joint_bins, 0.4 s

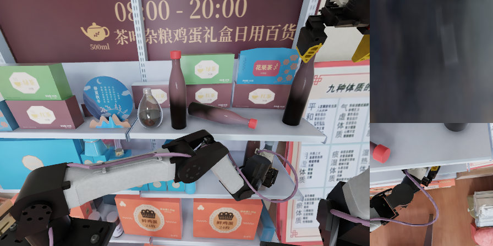R joints -14 77 96 -82 -6 -12, 278 -299 258, 46 -1 -89, -1 -100 0, 94. L joints -57 186 127 44 -25 -6, 426 -279 -191, 83 -51 -24, -53 -85 -1, 60. Camera -152 -37 311, 87 13 -47, 13 -99 -3

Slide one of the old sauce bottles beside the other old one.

128 128 128 128 128 128 255 128 132 130 125 132 130 52
